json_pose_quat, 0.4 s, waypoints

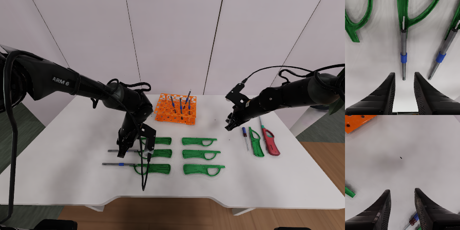R 397 -243 96, 50 7 -86, 64 -71 31, 32. L 284 192 53, -1 43 -90, -100 -1 1, 23. Camera 22 2 479, 71 1 -70, 2 -100 1
{"right": {"position": [0.397, -0.243, 0.096], "rotation": [0.065, 0.889, 0.377, 0.253], "gripper": 0.032}, "left": {"position": [0.284, 0.192, 0.053], "rotation": [0.153, -0.691, 0.688, 0.162], "gripper": 0.023}}

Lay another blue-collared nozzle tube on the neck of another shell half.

{"right": {"position": [0.479, -0.199, 0.126], "rotation": [0.046, 0.760, 0.435, 0.481], "gripper": 0.024}, "left": {"position": [0.284, 0.192, 0.057], "rotation": [0.154, -0.692, 0.687, 0.162], "gripper": 0.024}}
